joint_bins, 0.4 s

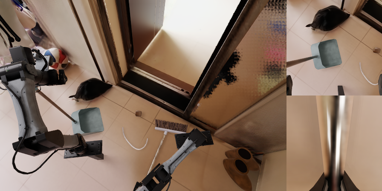R joints 126 196 134 -40 5 -22, -226 3 14, 19 -11 -98, 50 87 0, 14. L joints 14 77 99 -84 7 12, 273 372 705, 48 1 -87, 3 -100 0, 98. Camera -175 -26 1314, 47 -2 -88, -8 -100 -2

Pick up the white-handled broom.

123 94 74 155 122 124 0 128 128 128 128 128 128 255
